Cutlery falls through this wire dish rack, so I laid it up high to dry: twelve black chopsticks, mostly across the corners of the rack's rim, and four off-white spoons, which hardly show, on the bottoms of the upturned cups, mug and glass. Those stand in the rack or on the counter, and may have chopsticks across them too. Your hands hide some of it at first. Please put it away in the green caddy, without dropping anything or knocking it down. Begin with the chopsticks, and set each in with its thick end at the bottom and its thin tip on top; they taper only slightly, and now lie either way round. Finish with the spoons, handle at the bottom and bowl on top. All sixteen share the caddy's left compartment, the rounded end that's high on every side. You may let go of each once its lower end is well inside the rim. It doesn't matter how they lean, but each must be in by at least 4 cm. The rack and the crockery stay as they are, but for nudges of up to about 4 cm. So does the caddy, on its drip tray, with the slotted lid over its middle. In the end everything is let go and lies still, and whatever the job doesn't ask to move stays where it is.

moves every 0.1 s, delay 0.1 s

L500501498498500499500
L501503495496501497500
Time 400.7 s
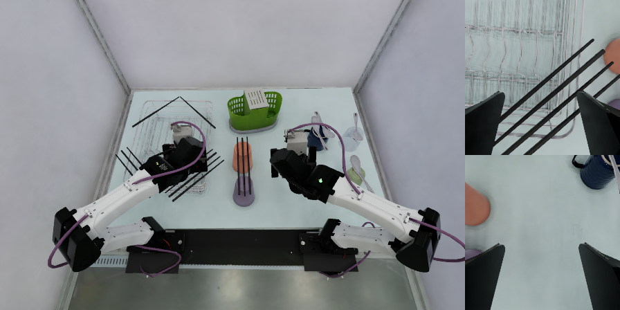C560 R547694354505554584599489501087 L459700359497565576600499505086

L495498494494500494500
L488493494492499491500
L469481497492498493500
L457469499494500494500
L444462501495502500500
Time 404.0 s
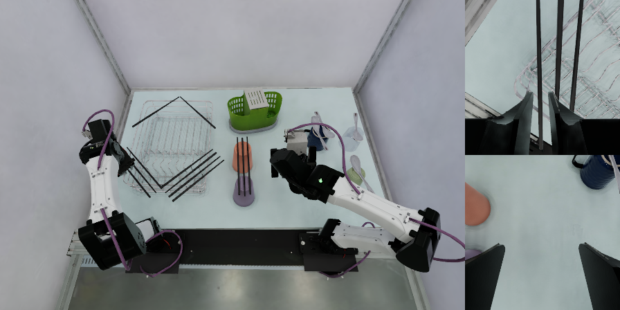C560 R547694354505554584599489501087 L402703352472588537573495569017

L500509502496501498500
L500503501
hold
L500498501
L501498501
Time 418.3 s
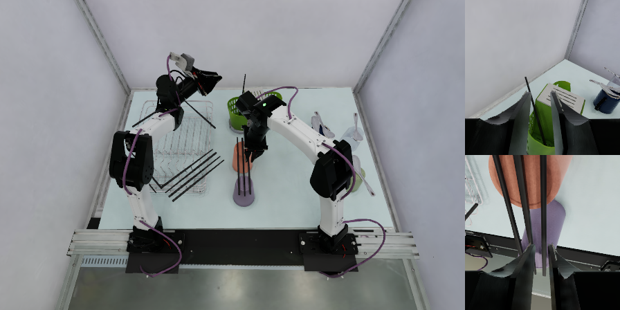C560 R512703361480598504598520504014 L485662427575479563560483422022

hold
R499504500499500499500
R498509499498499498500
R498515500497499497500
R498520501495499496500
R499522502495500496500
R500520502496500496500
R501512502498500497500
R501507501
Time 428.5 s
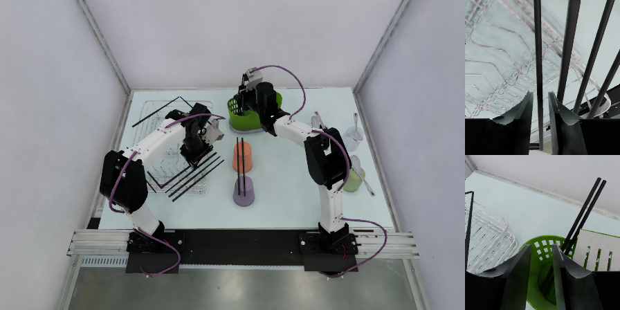C560 R502692431446517583584512552023 L461713361509599508569500427013

L501500500500500500491
L501500500500500500495
L501500500500500500495
L501500500500500500495
R500497497501499499500 L501497500501500499495
R500495495501498499500 L501494500502500499495
R501490478502491498500 L500479500508501496495
R502485462502483497500 L500463499513501493495
R508489445495474500500 L501453500517501490495
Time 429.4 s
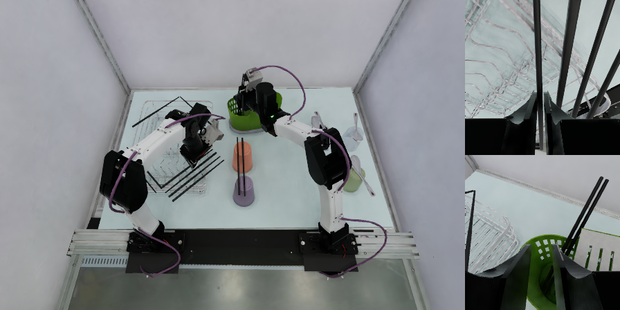C560 R501693429444518581583512554023 L461712361510599509569500428005

R514488438489467504500 L502449500519502488495
R521482440476467512500 L512451512520503486495
R528481443463469517500 L522454524520505485495
R523487442451473518500 L535442543527507480495
R516485439445475518500 L545427557534509475495
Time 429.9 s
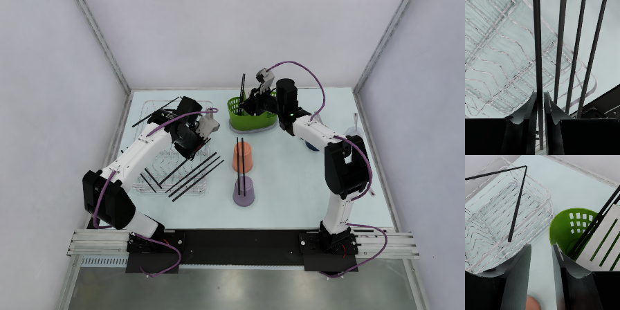C560 R507686413420522555560533573023 L462697363521594528569506428005

R512480438447480516500 L551410569543509472495
R513478439450484513500 L553399575549508471495
R517479447459490510500 L553396577552505470495
R519475454467494507500 L552394576554502469495
R516476465478497505500 L550397568554501467495
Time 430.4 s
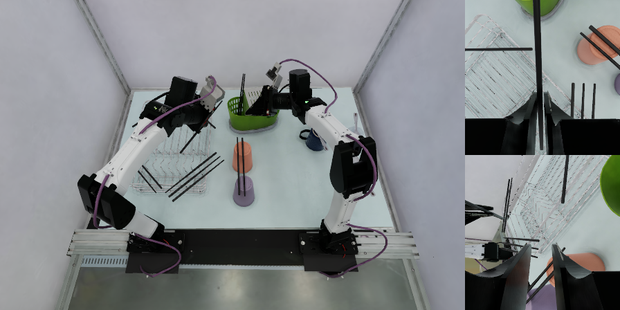C560 R511681399408529528539574554023 L475676383543569558569516429005

R513478473486498504500 L549399562553500464495
R509485481491498503500 L544411551546501461495
R508490486494498502500 L541418541541503458495
R508494489495498501500 L536441544529505458495
R508494491496499501500 L533461548519507458495
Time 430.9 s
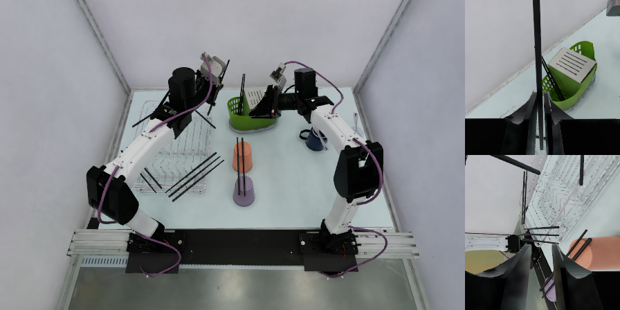C560 R514675392407529522536584542023 L490652408556512582579520443005

R507493492497499501500 L529486549508508465495
R507493492 L522503548500508472495
R506493493 L515497534501506480495
R504493494 L512486519504505485495
R501496496 L509473506508504489495
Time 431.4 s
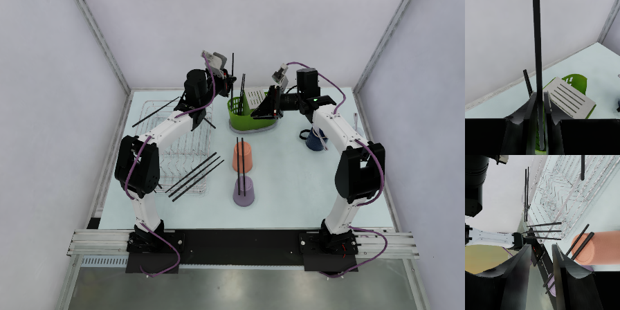C560 R515674390407529521535585539023 L499666428559500581581493441005

L508467501510504492495
L506466500511503493495
R499502501 L505467499511503495495
R499502502 L504469499510502495495
R499502502 L503470499510502496495
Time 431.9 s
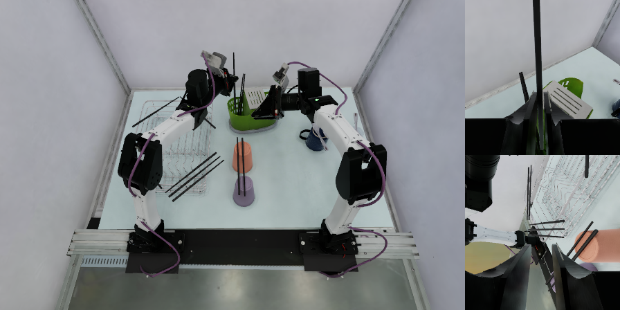C560 R516673389406529520534585539023 L501666430560498580579488440005

R499502501 L503470499510502496495
R499502501 L503470499510502496495
R500502502 L503472499509502496495
R500502501 L502479498507501497495
R499502501 L501488499504501498495
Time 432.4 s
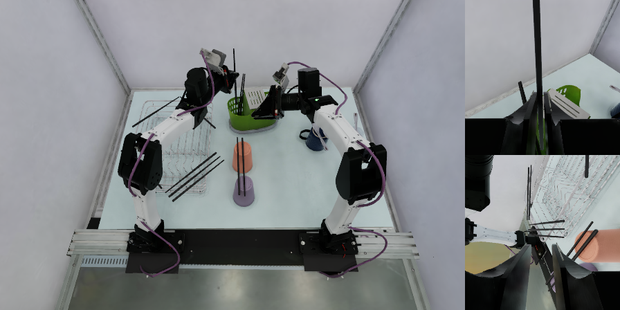C560 R516673389406529520534585539023 L501661430561492579578490438005

R499502501 L500495499
R500502501 L500498499
R500502501
R500501501
R500502501
R500501501 L501514499497500502495
L502527499494500503495
L504539503492500504495
L505550506490500505495
L506564509488500506495
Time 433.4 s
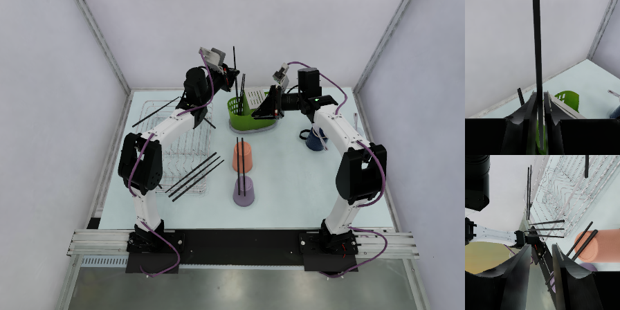C560 R516673389406529520534585539023 L502659430562489578577490437005

L507572510487500506495
L506569508487500506495
L505562505488500506495
L503549502491500504495
L502540500492500504495
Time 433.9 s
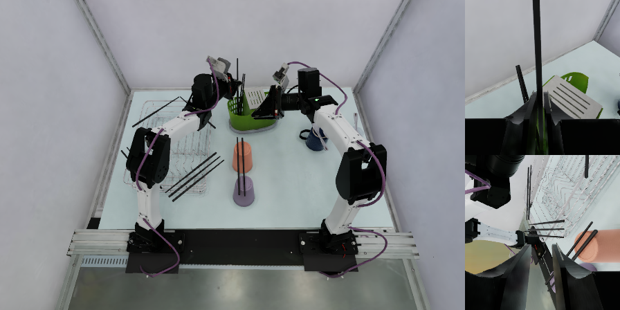C560 R516673389406529520534585540023 L504676434562500578578488438005

L501532498494500503519
L501528498494500503519
L501525497495500503516
L501525497495500503500
L501525497495500503500
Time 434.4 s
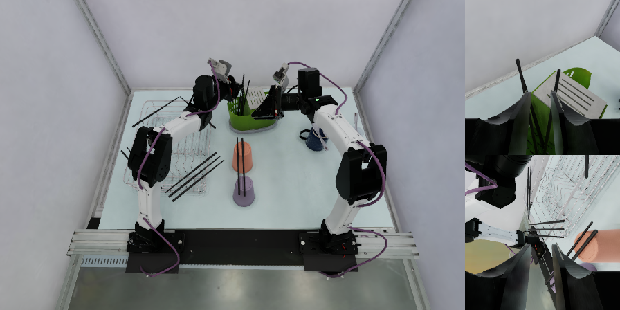C560 R516673389406529520534585540023 L504680434562502578578487439022

L501525497495500503500
L501523497495500502500
L499518496496500502500
L498510494497500502500
L488508482493500506500
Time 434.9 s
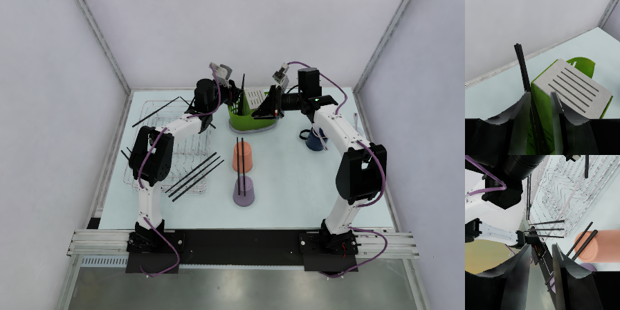C560 R516673389406528520534585540023 L504686433562508578578486439022

L480509469489500509500
L465505445482500515500
L453489429480500519500
L446478419479501523500
L442481414478501527500
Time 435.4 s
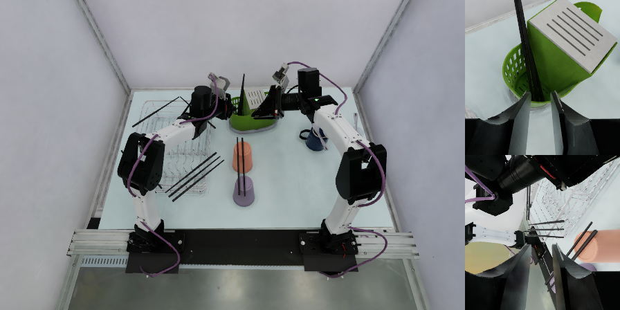C560 R516673389406529520534585540023 L496695418559534573580484442022

L442500409474503532493
L441517405470504536493
L442521403469505538494
L444512403471507537500
L448503406475510534500
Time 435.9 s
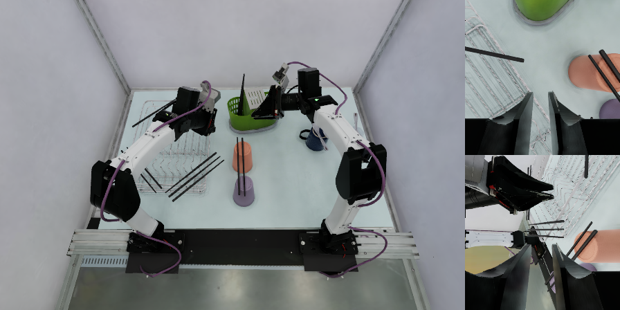C560 R516673389406529520534585540023 L479693391546567558582493443017

L452499409477512532500
L458503420479512529500
L463505431480512526500
L472511451482510522500
L479515467483508518500
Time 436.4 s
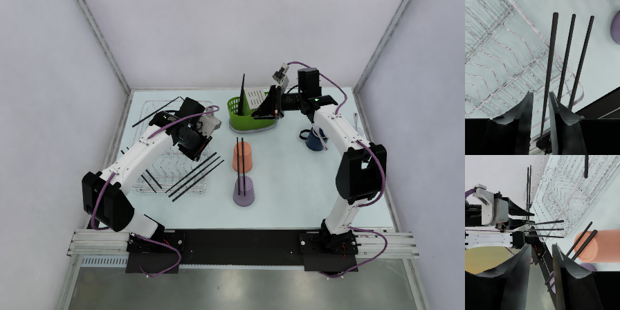C560 R516673389406529520534585540023 L465698360521594527574503433016

L486514481487505513500
L490512489490503510500
L493503492494503506500
L494497493497503504500
L494495493498502503500
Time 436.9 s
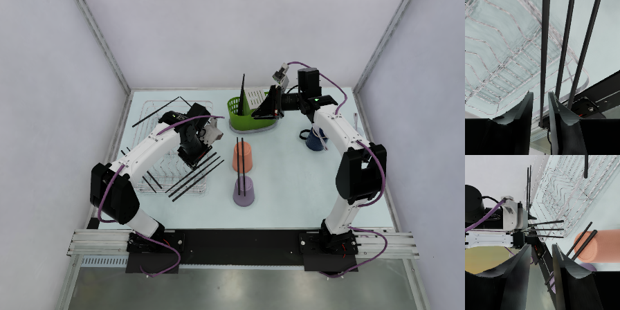C560 R516673389406529520534585540023 L462704356510599514571502430016

L495495493499502503500
L495495494499502503500
L495495494499502503500
L496495494499502503500
L497495496
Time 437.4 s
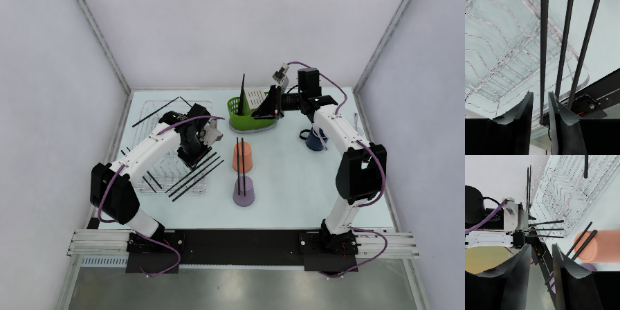C560 R516673389406529520534585540023 L461704354509599512570503429016

L499495499
L500495501
L500497502
L501498501
hold
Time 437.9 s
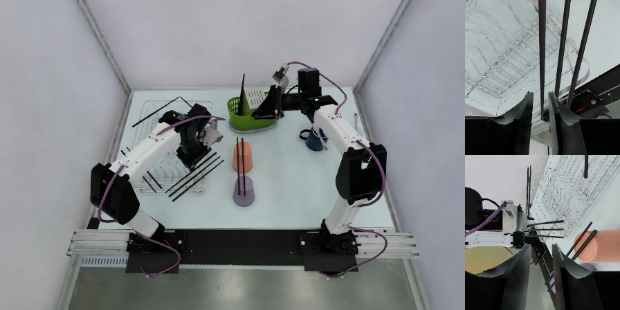C560 R516673389406529520534585540023 L460703354507599512569504428016

hold
L505500505
L510501510500501499500
L510514510495501503500
L508531508489501506500
L504540502485500508500
L501538499486500508500
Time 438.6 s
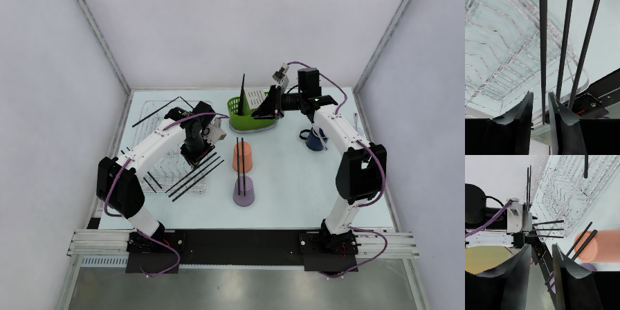C560 R516673389406529520534585540023 L463704357506599510569503427016

L500525498491500505500
L500516497494500503500
L500510498497500501500
L500508498497500501500
L500508498497500501483
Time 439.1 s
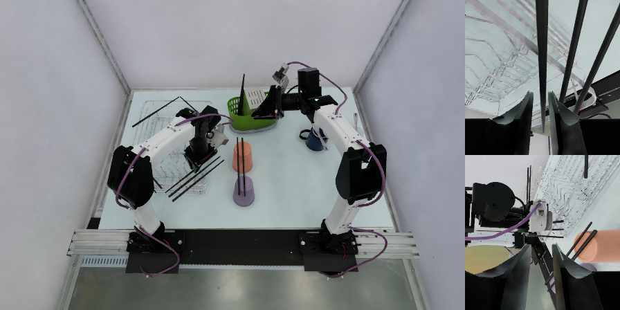C560 R516673389406529520534585540023 L463712357500600500568500427016

L500508498497500501483
L500508498497500501491
L500508498497500501495
L500508498497500501495
L499508498497500501495
R498499497499499500500 L499505498499500501495
R497497495499498501500 L499502498500500500495
R492489486501496501500 L500488499505498496495
R487480479503494502500 L501473499511495492495
R480472468506492503511 L492460505517484489495
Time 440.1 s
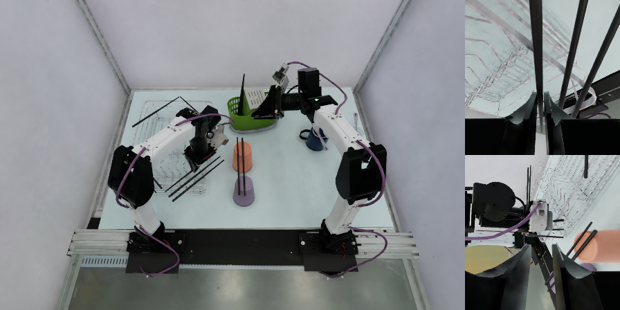C560 R515673389406529520534585540023 L463712357500600500568500427006

R474464458510490503511 L482449511522474485495
R472465459510489504508 L473454515520466486495
R473471466509490503500 L466466519515461487495
R480484480505493502500 L467479519510460489495
R486492490502495501500 L469484519509461489495
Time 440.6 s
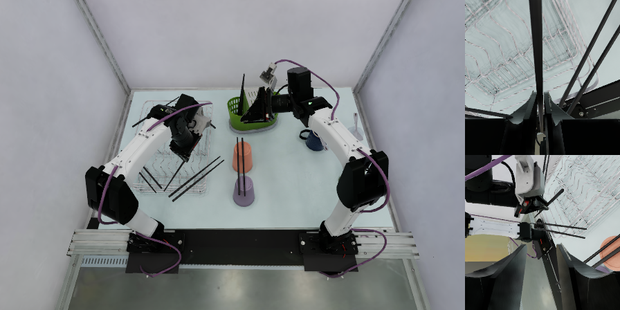C560 R505666378404525510527582550034 L455699361509597521587503451006

R493494496501497501500 L467480519511460489495
R496495498 L463475518514460489495
R497498497 L451467513517465494495
R497499497 L441461508518471499495
R497498496 L461459498517497508495
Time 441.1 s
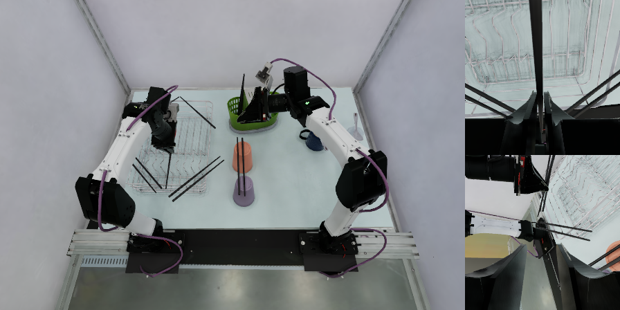C560 R503665377403524509525582552034 L440694367505594533600497493006

R497498496 L485457492515521515495
R497498496 L511461488511543521495
R498498497 L523466486508554523495
R499499498 L525472486506557525495
L523476486505557526495
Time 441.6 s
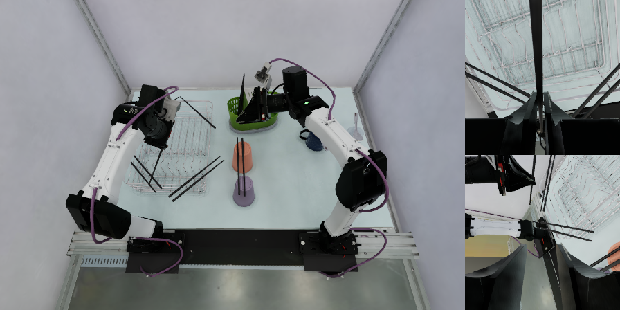C560 R503664377403524508525581552034 L440684364503591542592514462006

L524476488506558526495
L526476490507558526495
L529478492508558525495
L532479494509558525495
L537482497510557525495
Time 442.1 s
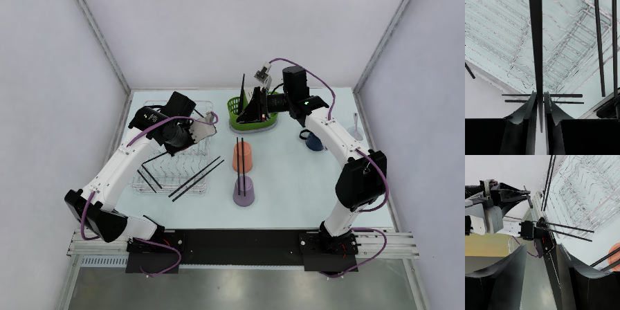C560 R502664377403524508524582552034 L453680360508591540541534415006

L542484499512557525495
L552488501514556526495
L559489503516555525495
L567492505518553524495
L573493507520550521495
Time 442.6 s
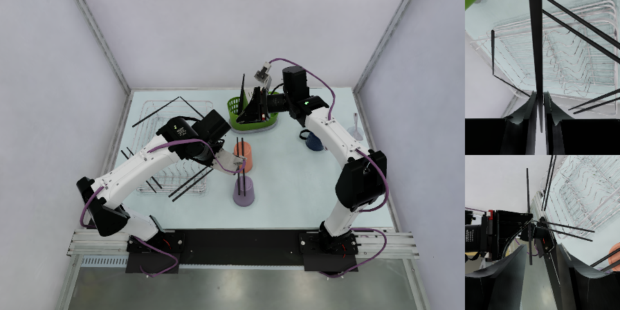C560 R502664377403524507524582552034 L475679356511591540454540421006

L568493507520543518495
L564491507520538515495
L550488509518528510495
L539485509516522507495
L525483509513513503495
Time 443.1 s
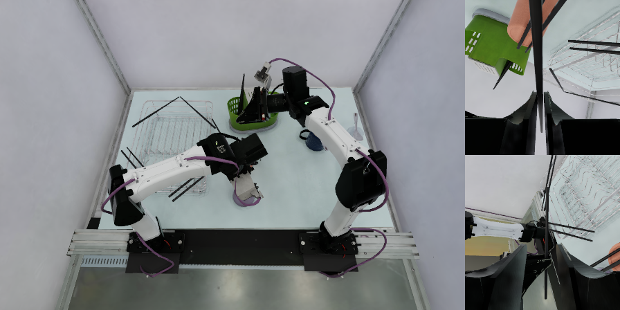C560 R502664377403524507524582552034 L499684354512587547412532464006

L516482508510508501495
L509483507508504498495
L505484506506502497495
L502485505505500497495
L501486505505500497495
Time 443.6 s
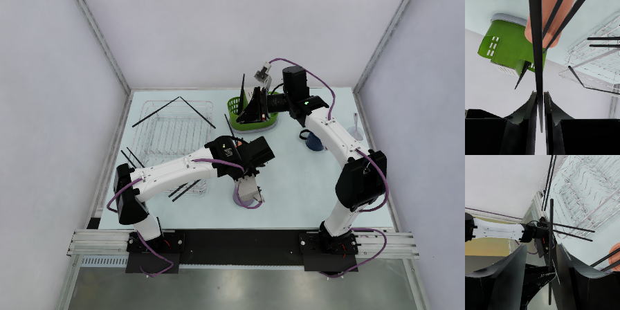C560 R502664377403524507524582552034 L504683355514585551408529475006

L501486504504499497495
L501487504504499497495
L501487504504499496495
L500491502503499497495
L500494501
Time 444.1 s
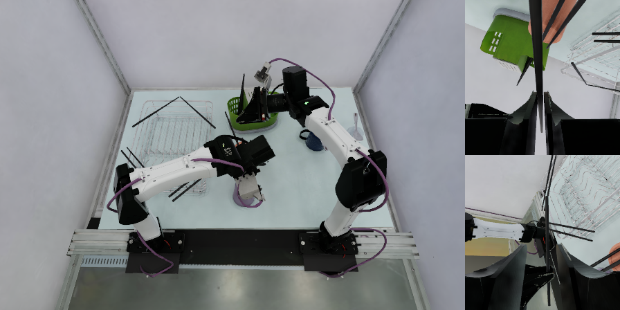C560 R502664377403524507524582552034 L505681356514584553408531476006

L499495500
L499496499
L499496499
L499496499
L499497499
L499498499
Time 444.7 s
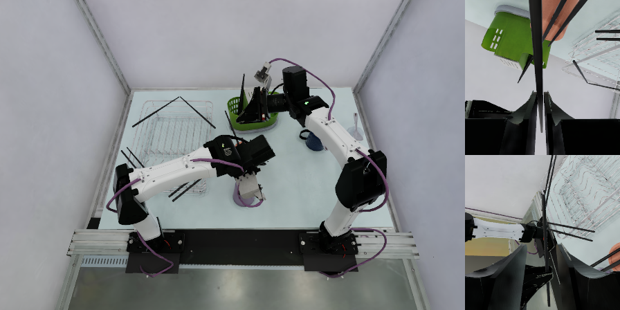C560 R502664377403524507524582552034 L505680357515583554408532476006

hold
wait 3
R496501500
R492503500500498500500
R484505501500496500500
R477506502500495499500
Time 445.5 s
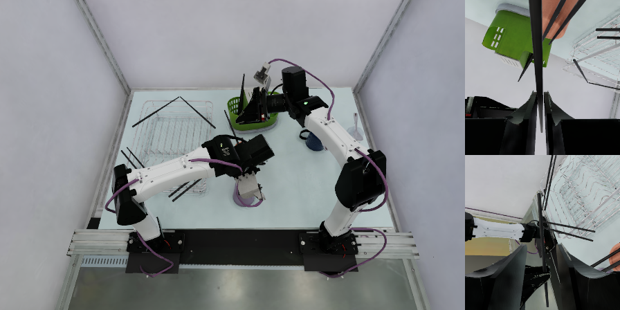C560 R502664377403524507524582552034 L505679357516582554409533476006

R475503501501494500500
R477498500502495501500
R483496500503496501500
R487494501503497501500
R492493502503499501500
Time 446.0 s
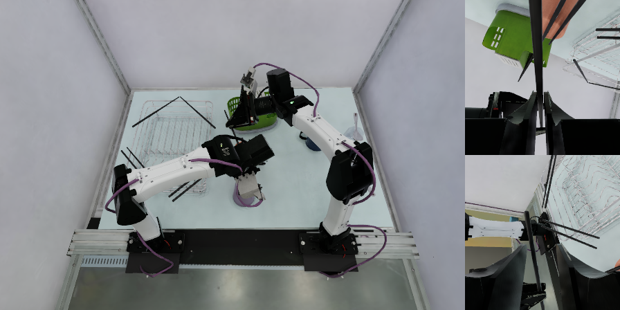C560 R494669376403526499522584550034 L505679357516582554409533476006

R496492501503499501500
R498492500503500501500
R498492501503500501500
R498492501503500501500
R498492501503500501500
R499493501503500501500
R499496500
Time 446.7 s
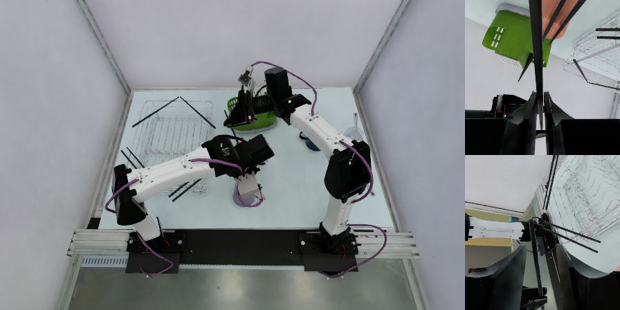C560 R492669377403525498521583551034 L505679357516582554409533476006

hold
hold
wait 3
R500499501501500500467
R500499501501500500467
R500499501501500500479
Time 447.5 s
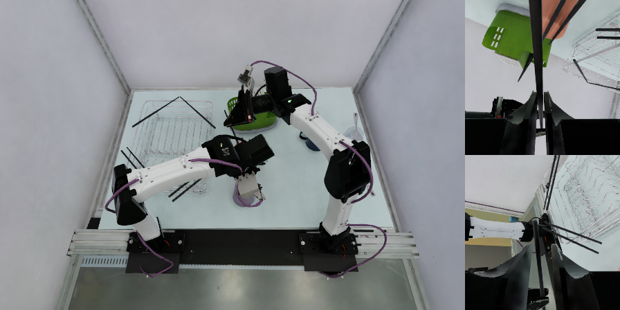C560 R492668376403525498520583552022 L505679357516582554409533476006

hold
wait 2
L500501500500500501530
L500501500500500500530
L500501500500500500526
hold
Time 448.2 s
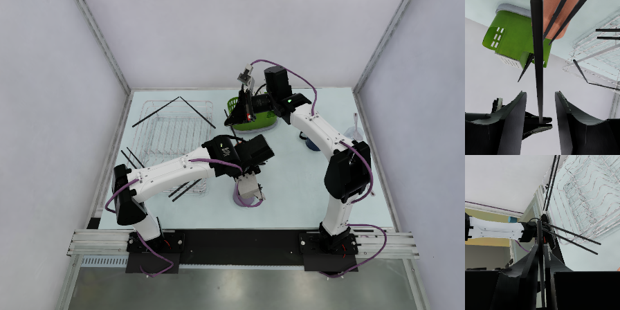C560 R492667377403525499520582553005 L505679357516582554409533476033

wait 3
L499498499
L499495497500501499500
R500497504502502502497 L496485487499500493500
R498493510505503503497 L492475477498499486500
R498480523511508507497 L472476481492486478500
R499468534517513511497 L454482489487473473500
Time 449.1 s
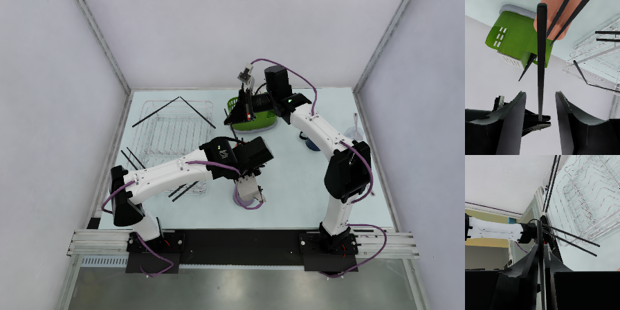C560 R491667378403524500520581555005 L505677353521582554411539476034

R502453548526519516497 L439498501481459472500
R507441559534523520497 L432513510477450474500
R511437564544525521497 L432523511477445475500
R513437565550526521497 L435525509478444476500
R513445562553527517497 L438524506481443475500
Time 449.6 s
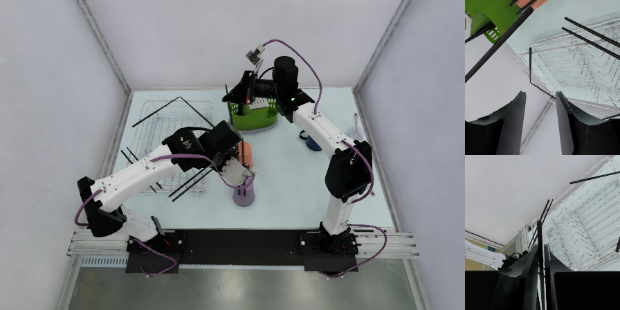C560 R491652394403503523520562576005 L482676356520584551452554431034

R513455562554529513497 L439520505483441475500
R522469563547533507497 L440519504486440476483
R531476563541536504497 L441519503488440476483
R539485557530534502497 L443519502491439477487
R543494551521531500497 L445519501493439478500
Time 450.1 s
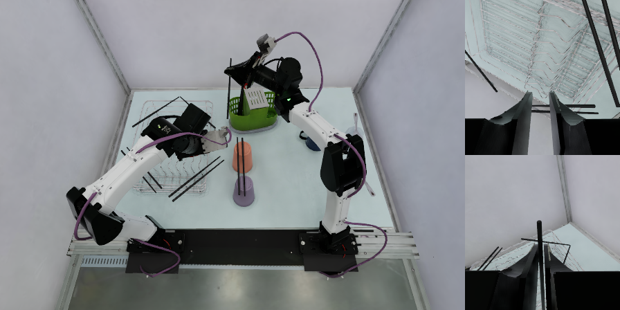C560 R493642412412478543538523590005 L460683360507588547520545413019

R534507541511523499497 L449516501495439477500
R523520533504516499497 L452515502497439477500
R512524524500510499497 L455513503500439476500
R507524518498507499497 L458511505503439476500
R507516513499506500497 L460509506505439476500
